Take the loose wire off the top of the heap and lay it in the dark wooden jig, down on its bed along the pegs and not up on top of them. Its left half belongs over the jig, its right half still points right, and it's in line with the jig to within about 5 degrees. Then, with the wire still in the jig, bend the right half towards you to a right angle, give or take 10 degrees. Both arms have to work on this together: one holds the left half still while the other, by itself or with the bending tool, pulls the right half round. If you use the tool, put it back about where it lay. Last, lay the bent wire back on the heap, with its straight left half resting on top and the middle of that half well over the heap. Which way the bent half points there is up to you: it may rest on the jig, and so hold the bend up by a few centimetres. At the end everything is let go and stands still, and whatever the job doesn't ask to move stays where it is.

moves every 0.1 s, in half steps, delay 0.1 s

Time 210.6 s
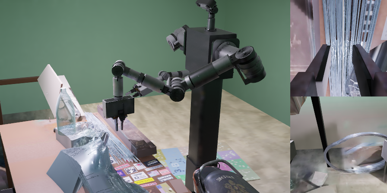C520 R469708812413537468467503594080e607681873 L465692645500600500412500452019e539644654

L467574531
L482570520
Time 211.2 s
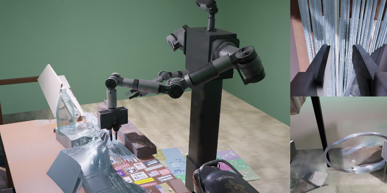C520 R469708812413537468467503594080e607681873 L458710652500600500412501453019e537641652

L502504496
hold
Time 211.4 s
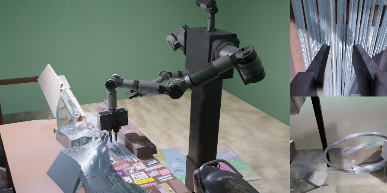C520 R469708812413537468467503594080e607681873 L458711651500600500412500453019e537641651

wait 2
L502502502
L502504504
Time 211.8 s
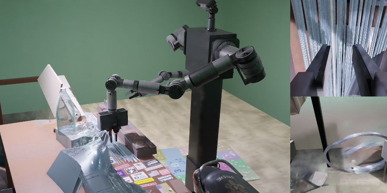C520 R469708812413537468467503594080e607681873 L458712652500600500412500453019e537641651

L504506504
L504506504e506514481
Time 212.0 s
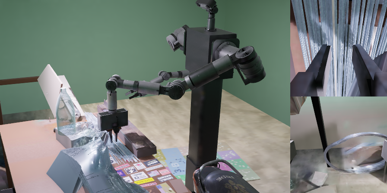C520 R469708812413537468467503594080e607681873 L459712652500600500412500453019e538642651

L504506502e504510476
L505506491
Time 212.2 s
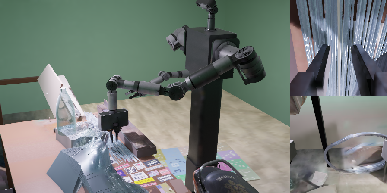C520 R469708812413537468467503594080e607681873 L459713653501600500412501452019e538643650

L504506500
L504506504
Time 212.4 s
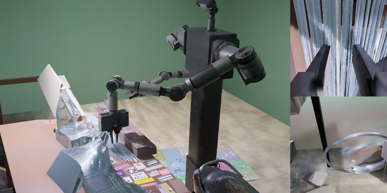C520 R469708812413537468467503594080e607681873 L459713652500600500412500452019e538644648

L504506502e504508480
L502506502e504506476
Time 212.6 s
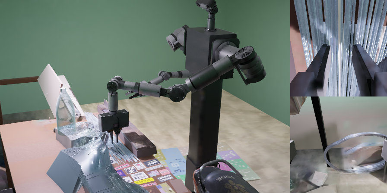C520 R469708812413537468467503594080e607681873 L460714654501600501412501452019e539644647

L501506492
L502506498
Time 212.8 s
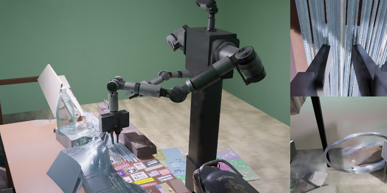C520 R469708812413537468467503594080e607681873 L460714653501600500412500452019e539644646

L502508502
L502508500e502502482
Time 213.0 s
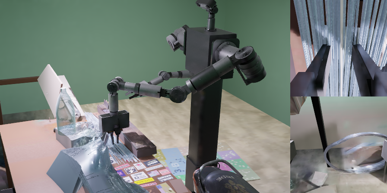C520 R469708812413537468467503594080e607681873 L460715652500600500412500453019e539644645

L500504500e500500482
L499500494
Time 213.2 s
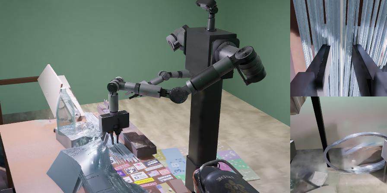C520 R469708812413537468467503594080e607681873 L460715653500600500412500453019e539644644

hold
hold
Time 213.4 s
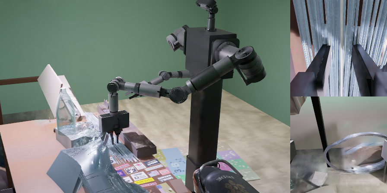C520 R469708812413537468467503594080e607681873 L460715653500600500412500453019e539644644

L500500500
hold
L502498500
hold
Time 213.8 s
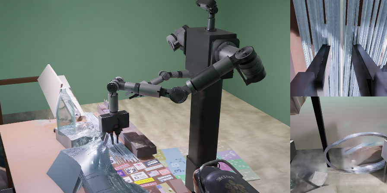C520 R469708812413537468467503594080e607681873 L460715653500600500412500453019e539644644

hold
hold
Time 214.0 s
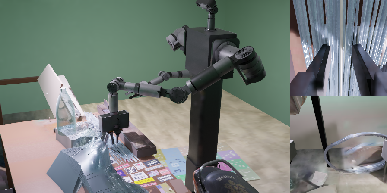C520 R469708812413537468467503594080e607681873 L460715653500600500412500453019e539644644

hold
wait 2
R497498492504496498460 L500500502500500500481
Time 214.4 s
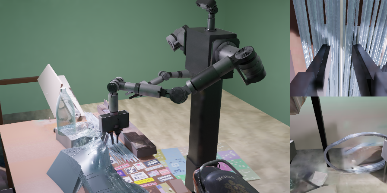C520 R469708812413537468467503594080e607681873 L460715653500600500412500453019e539644644

R494494484506492497460 L500500502500500500481
R487486467514484497460
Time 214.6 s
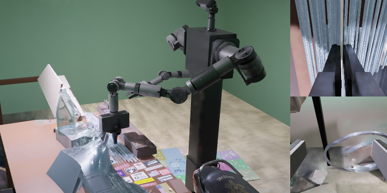C520 R469708811414539467465502594052e605682874 L460715653500600500412500452002e539644644

R483484453521476492475
R476472442523470492491 Le498492482
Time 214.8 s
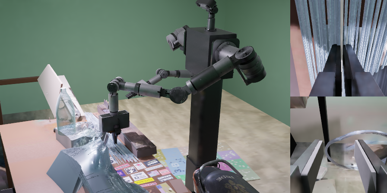C520 R468708807418544464458497591026e599685875 L460715653500600500412500452002e539644643

R472464436527466493500 Le498490478
R467458435530464495500e337548482 L501492492
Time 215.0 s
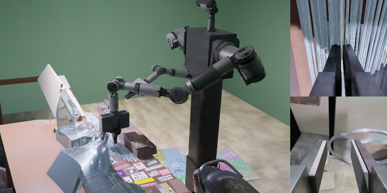C520 R467706801425552459447491584021e586689876 L460715653500600500412500452002e538643642

R465458433527464493500e326540463 L502484496
R465456433525466493500 L502470500
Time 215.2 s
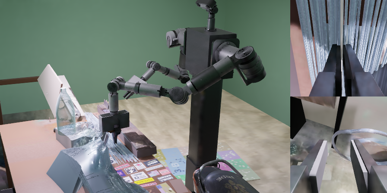C520 R465703792436562455432483572021e564695873 L460714653500600500412500452002e538643641

R465454435525466493500 L502458502
R467454435527464493500 L502446504
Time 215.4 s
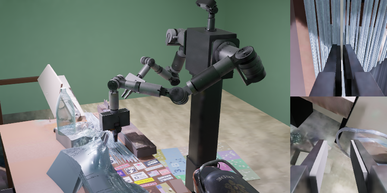C520 R463701787443568454425480563021e550696869 L461711653501600500412500453002e538642640

R467454435527464493500 L504438504e496476478
R469454435525466493500 L504436504e496474476
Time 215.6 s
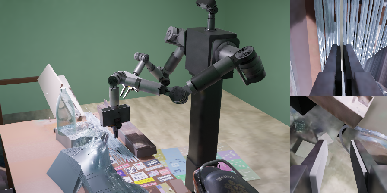C520 R461698782452576456416476549021e532695862 L462705654501600500412501452002e538641639

R471454434525466491500 L506436497
R475454434527466491500 L519442506
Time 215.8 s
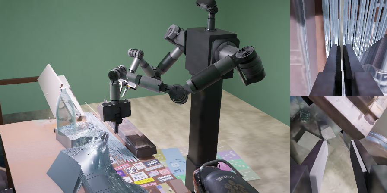C520 R458695776462582459410476535021e516690853 L463698654501600500412501452002e538639637

R476454436527466491500 L531450513500504502499
R478456436527464489500 L544468516500506502499
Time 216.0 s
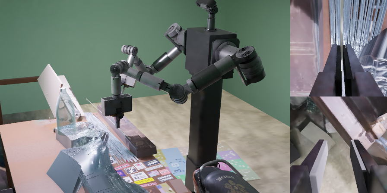C520 R456691770470588464405477521021e503683843 L465692655500600499412500453002e538639635

R480456438527464489500 L554486517500506500499
R482456439527466489500 L558498518500506500499
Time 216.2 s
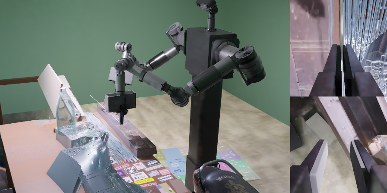C520 R455688764480593470402480505021e493675834 L470689656500600499411500454002e540642634

R484458441527466489500 L558502520500506500499
R484458441527466491500 L556512521502508500499
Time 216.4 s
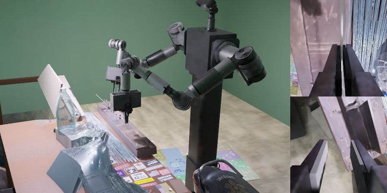C520 R453684758488597478402485490021e486666825 L476688658500600499410499456002e542647633

R484460443527466491500 L554518519502506500499
R489464453523472492500 L537528510
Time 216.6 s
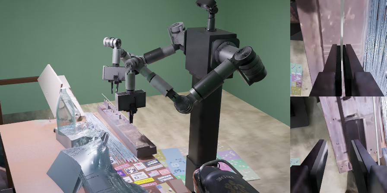C520 R451680751495599490404492472021e481655813 L484690661500600500409500459002e545653632

R492470461519478492500e525460387 L519534506500502500499
R501480468509486493500 L510528503
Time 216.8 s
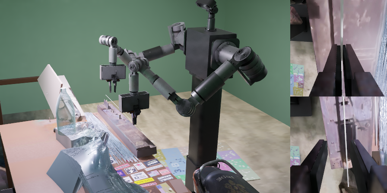C520 R449677749497600497406496465021e481650806 L486692661500600500409500459002e547655632

R511488471503492494500 L504518502e507518511
R503494488 L500508500e503512512
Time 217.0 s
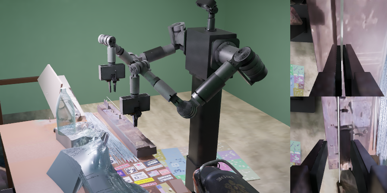C520 R449676746499600500408499461021e484649797 L486695661500600499409500459002e548657632

R505498493 L500502504
hold
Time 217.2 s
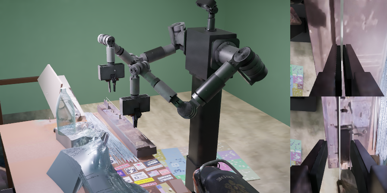C520 R449675745500600500408500460021e485648795 L486695661500600499409500459002e548658633

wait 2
R503504492 L498502500
R506508483 L498504498500502500499
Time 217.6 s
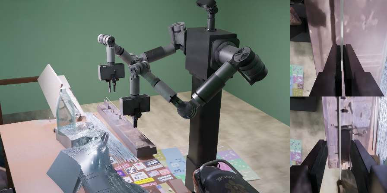C520 R450675745500600500408500460021e486648795 L486696661500600499409500459002e548658633

R517518464 L498510500
R525526447 L498518500502502502499
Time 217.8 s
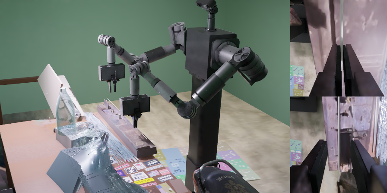C520 R451676742500600500408500461021e487648793 L486696661500600499408500460002e548659633

R532536435 L500522500
R535544428 L502524498
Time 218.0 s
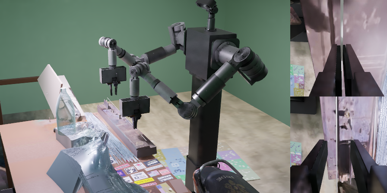C520 R454680734500600500408500461021e490649789 L486699662499600501408500461002e549660632

R530560441500498500500e543520464 L500520500
R526572455e542530474 L500516500502500500499
